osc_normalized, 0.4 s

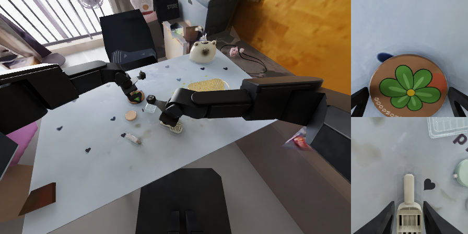R 454 70 67, 13 33 -94, 92 -39 0, 36. L 639 260 18, 9 -13 -99, -83 -56 0, 99. Base. Camera 217 24 502, 50 2 -87, -1 -100 -2

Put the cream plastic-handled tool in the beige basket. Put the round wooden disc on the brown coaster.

[0.007, 0.041, -0.194, -0.011, -0.007, 0.017, 0.27, -0.086, 0.051, 0.163, -0.009, -0.040, 0.068, -1.00, 0.000, 0.000, -0.001]
